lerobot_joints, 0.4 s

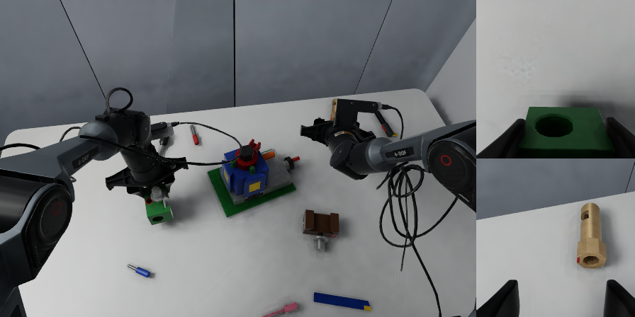R joints 17 126 -59 48 -37 -25, 505 -254 69, 83 -19 -53, -24 -97 -2, 52. L joints -17 121 -81 0 53 -28, 382 183 59, 0 0 -100, 17 -98 0, 49. Camera 10 48 710, 55 -8 -83, -14 -99 0
{"right_j1.pos": 17.2, "right_j2.pos": 126.0, "right_j3.pos": -58.9, "right_j4.pos": 48.1, "right_j5.pos": -37.0, "right_j6.pos": -25.2, "right_grip.pos": 52, "left_j1.pos": -17.1, "left_j2.pos": 121.1, "left_j3.pos": -81.4, "left_j4.pos": 0.2, "left_j5.pos": 52.8, "left_j6.pos": -28.3, "left_grip.pos": 49}

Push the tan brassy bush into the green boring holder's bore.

{"right_j1.pos": 15.6, "right_j2.pos": 129.4, "right_j3.pos": -61.9, "right_j4.pos": 51.2, "right_j5.pos": -38.1, "right_j6.pos": -26.8, "right_grip.pos": 53, "left_j1.pos": -17.1, "left_j2.pos": 121.1, "left_j3.pos": -81.4, "left_j4.pos": 0.2, "left_j5.pos": 52.8, "left_j6.pos": -28.3, "left_grip.pos": 5}
